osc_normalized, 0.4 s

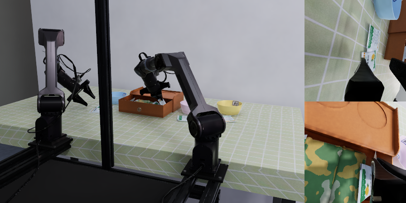R 459 43 74, 64 -15 -75, 15 -94 32, 2. L 363 384 51, 44 -55 -71, 20 -71 68, 50. Camera -841 -483 419, 89 39 -25, 40 -92 0

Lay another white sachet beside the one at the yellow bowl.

[-0.021, 0.093, 0.392, 0.055, 0.016, 0.040, 1.00, 0.000, 0.000, 0.000, 0.000, 0.000, 0.000, 0.00]
